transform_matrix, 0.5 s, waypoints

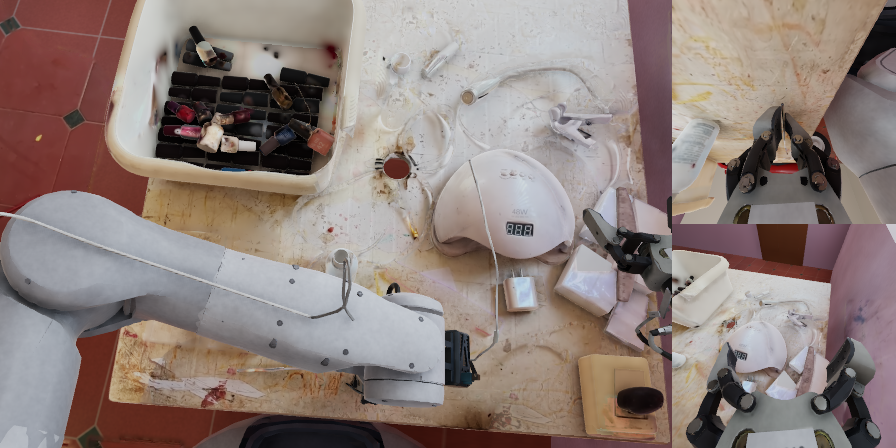R 450 -335 197, 92 27 -29, 28 -96 -1, 126. L 243 -36 18, 0 12 -99, -100 -4 0, 2. Camera 169 -5 853, 32 3 -95, 8 -100 0
right matrix: 0.280 0.277 0.919 0.450 0.068 -0.961 0.269 -0.335 0.958 -0.013 -0.288 0.197; gripper: 0.126
left matrix: 0.042 -0.999 -0.004 0.243 -0.992 -0.042 0.117 -0.036 -0.117 -0.001 -0.993 0.018; gripper: 0.002

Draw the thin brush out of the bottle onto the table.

left matrix: 0.038 -0.999 -0.005 0.243 -0.992 -0.039 0.117 -0.037 -0.117 0.000 -0.993 0.012; gripper: 0.000
